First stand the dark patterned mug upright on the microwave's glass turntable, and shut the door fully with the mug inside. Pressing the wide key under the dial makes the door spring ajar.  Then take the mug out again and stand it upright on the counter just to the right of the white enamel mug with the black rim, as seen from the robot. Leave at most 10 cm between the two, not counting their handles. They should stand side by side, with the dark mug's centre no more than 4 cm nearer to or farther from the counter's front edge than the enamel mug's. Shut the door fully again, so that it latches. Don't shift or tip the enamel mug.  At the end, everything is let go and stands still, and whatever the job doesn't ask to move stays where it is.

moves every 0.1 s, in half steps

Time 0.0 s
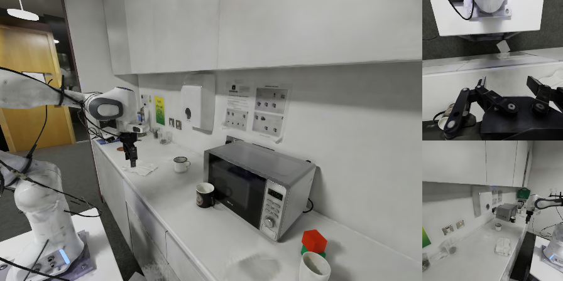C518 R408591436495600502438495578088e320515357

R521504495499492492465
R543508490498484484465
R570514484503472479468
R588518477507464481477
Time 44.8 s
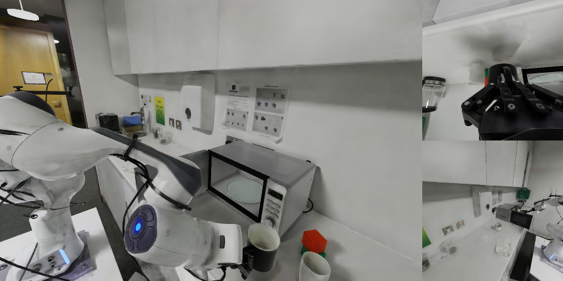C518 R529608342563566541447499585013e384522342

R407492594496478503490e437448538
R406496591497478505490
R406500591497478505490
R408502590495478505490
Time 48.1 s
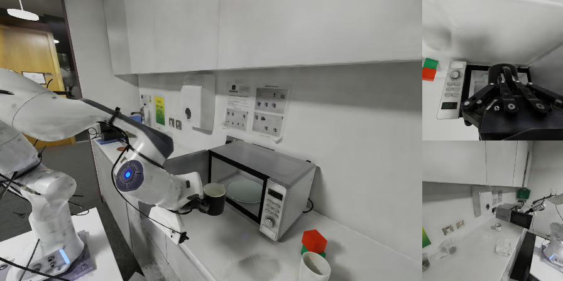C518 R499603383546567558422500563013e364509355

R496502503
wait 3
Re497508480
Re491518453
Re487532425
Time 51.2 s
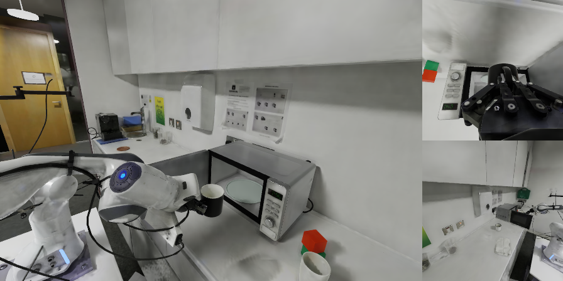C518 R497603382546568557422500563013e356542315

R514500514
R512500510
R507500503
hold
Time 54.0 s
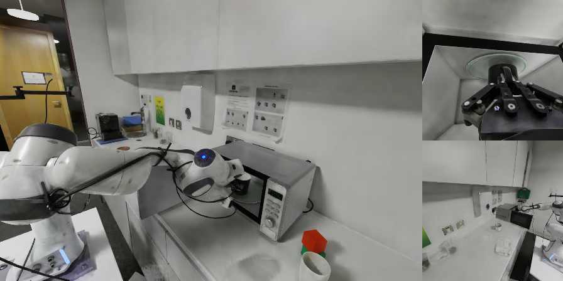C518 R534612429542569559421496561013e407545339

R536488511499506492490
R533488507499506490490
R531486506499506490490
R528488500499504490490
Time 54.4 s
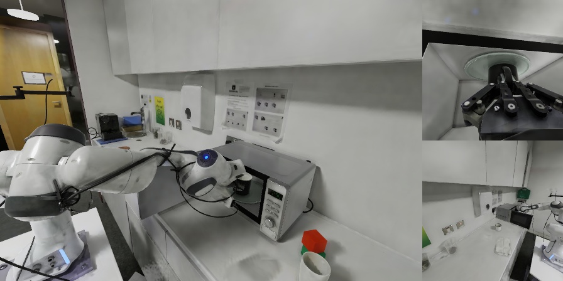C518 R536614432542569558421496561013e409545341

R524492497499504492490
R521498493499504492490
R519498491499504492490
R517498491499504494490
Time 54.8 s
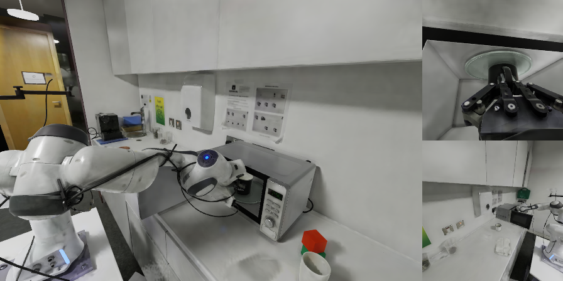C518 R537614432543569558421497562013e410546342

R515498490499504494490
R513498490499504494490
R513498490
R510498488
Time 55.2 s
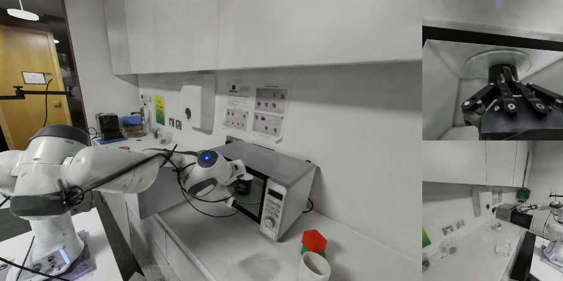C518 R538614433544568558422498562013e411546342

R510498488
R510498488
R510498488
R510496488
R510496488
R508496489
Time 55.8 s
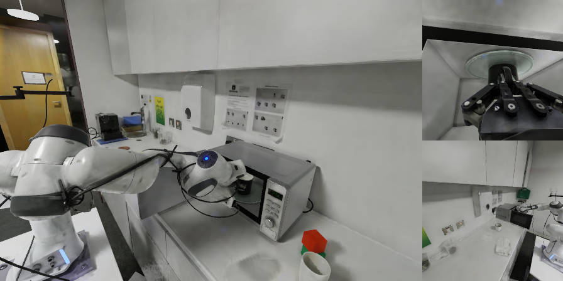C518 R538614432545568558422498562013e411546342

R509496491
R507496491
R507496491
R505496491
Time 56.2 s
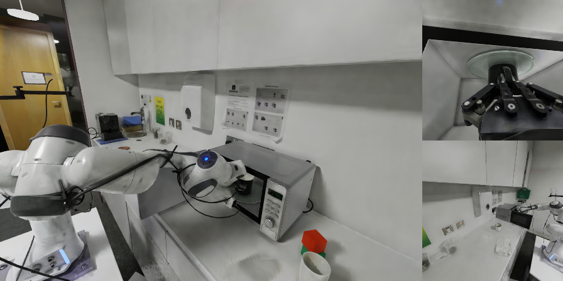C518 R538614432545568558422498563013e411546342

R505496493
R505496493498502498538
R505496493498502498538
R505496493498502498537
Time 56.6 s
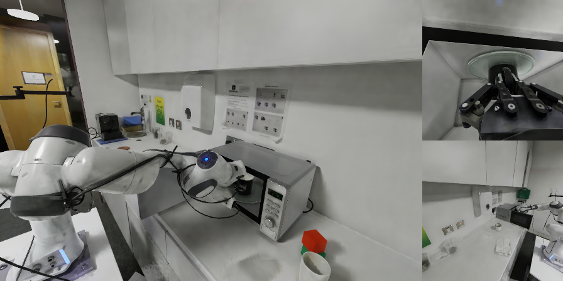C518 R538614432545568558422498563026e411546342

R505494493498500498528
R503492495498500498520
R504492497498500498511
R502494498
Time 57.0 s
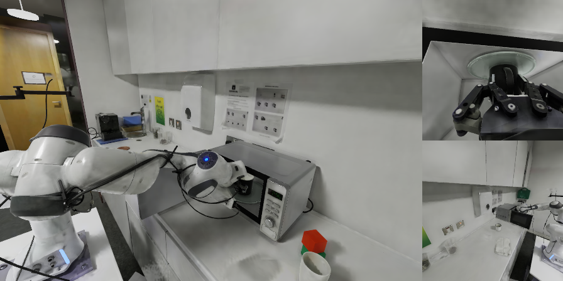C518 R539614431545568558422498563051e411546342

R502494498
R502494498
R502494498
R502494498
R502494498
R500496498
R498496498
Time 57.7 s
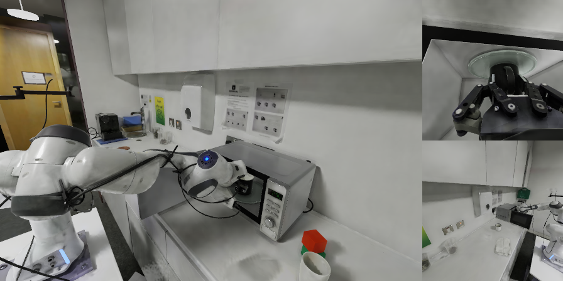C518 R539614431546568558422499563051e410546342

R483484478
R468472458
R451458438
R431452427
R431466441
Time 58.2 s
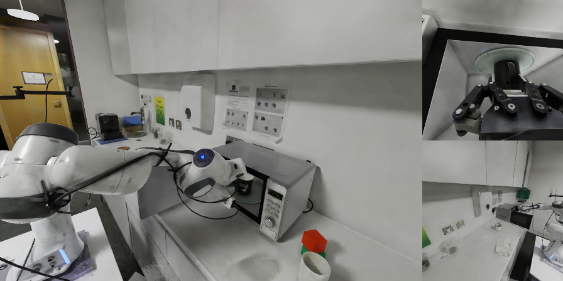C518 R537607424548566558424499565051e405544338

R418464447493498505500
R408458455491498507500
R387438460486502512460
R369422459480506517460
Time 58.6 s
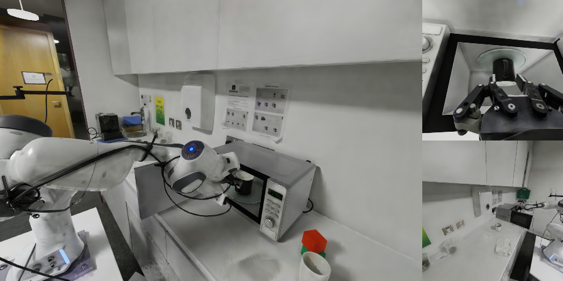C518 R529598417548567556424500565044e394538333

R353414461477512522460
R345418462473516524461
R340432471473518526471
R339444479473520526480
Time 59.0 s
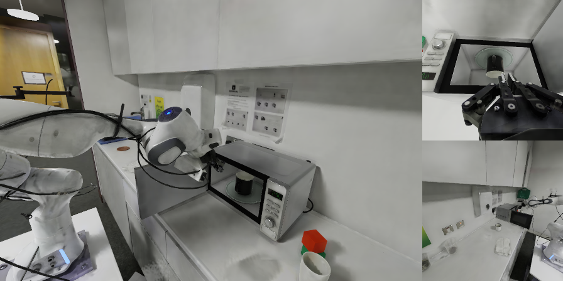C518 R511579413546575547428501570007e375525334

R353464493479518523489
R369478501483518521500
R382488507487516520500
R408502507492510517500
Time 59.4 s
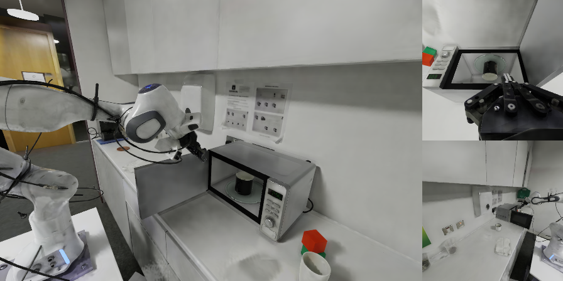C518 R494570413545581537435502576000e359518338

R411502511494510515500
R405500516496510515500
R392492522496512515500
R407496516496508513500
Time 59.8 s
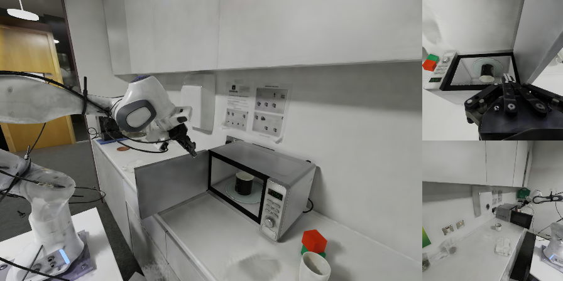C518 R485566416544584533439501579000e352517339

R404502520496506511500
R401512525497506508500
R399516527497506508500
R393522532497506508500
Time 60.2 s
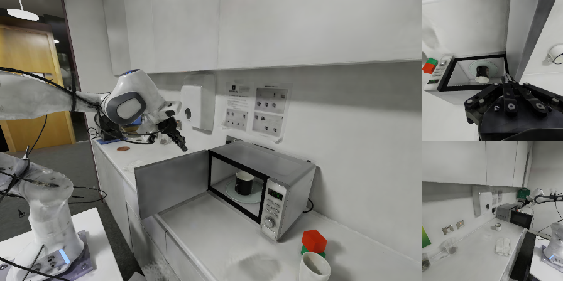C518 R474563422543585531441500581000e345518338

R392526534495504507500
R397530531495504507500
R397538531495504507500
R397546529495504505500
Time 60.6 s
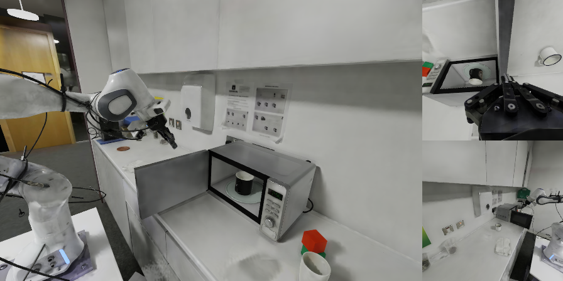C518 R462563429543585531443499582000e340519337

R410546521495504505500
R425568509495504505500
R437588501495504505500
R459604484494502503500
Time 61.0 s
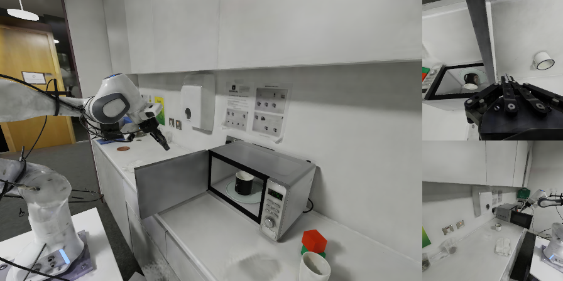C518 R453569433542586530444499583000e336521335

R476612475
R505592451
R525572434
R529550435
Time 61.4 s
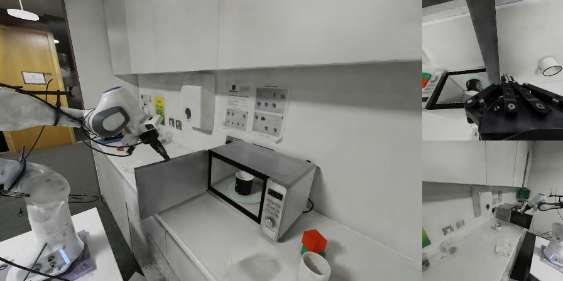C518 R455578428543586529445499583000e335522335

R536538430
R544532425
R541526433
R548524430
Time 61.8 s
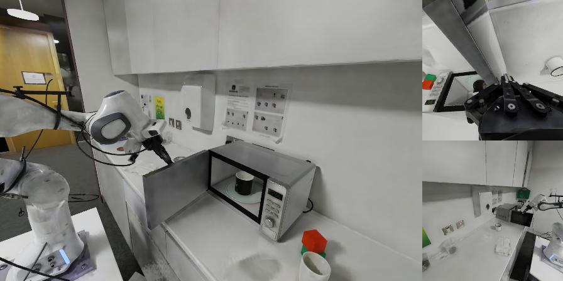C518 R462580418543585530445498583000e335523333

R554522429494498501500
R559522431494498501500
R567522430492498503500
R571520433492496503500
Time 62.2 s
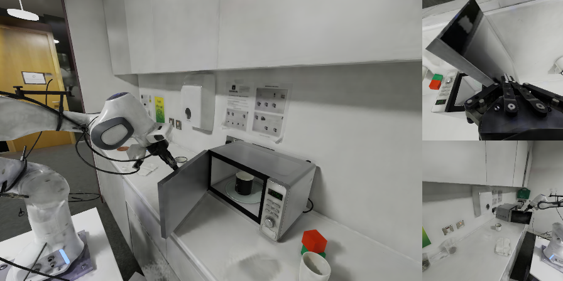C518 R470581408543585530446498584000e338523333

R574520441492496503500
R579520448494496503500
R584520453494496503500
R577518462494496503500
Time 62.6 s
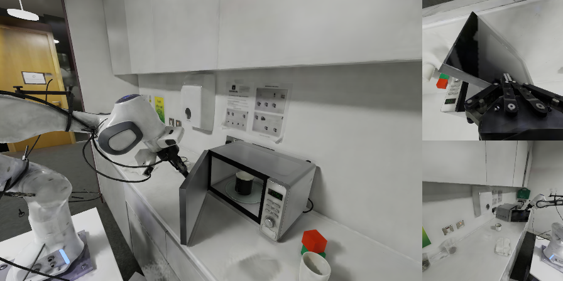C518 R482582399543585529446499584000e345521334

R582518468494496503500
R585518473496496503500
R582518478496496503500
R586520479496496503500
